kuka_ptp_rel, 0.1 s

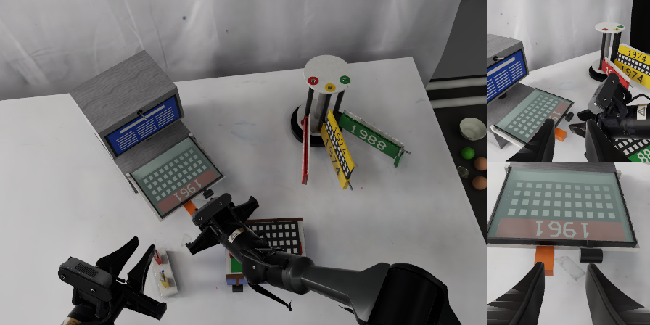R joints 56 111 -58 58 -22 -43, 346 65 117, 73 45 -52, 52 -85 1, 31. L joints -29 35 -31 -1 18 1, 213 161 301, 82 -48 -29, -51 -86 -3, 24. Camera 3 7 944, 47 -3 -88, -11 -99 -2

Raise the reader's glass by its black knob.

R: PTP_REL {A1 -0.74, A2 -0.15, A3 0.76, A4 -3.08, A5 -0.44, A6 2.76}
R: GRIP(45.8)
L: GRIP(25.4)
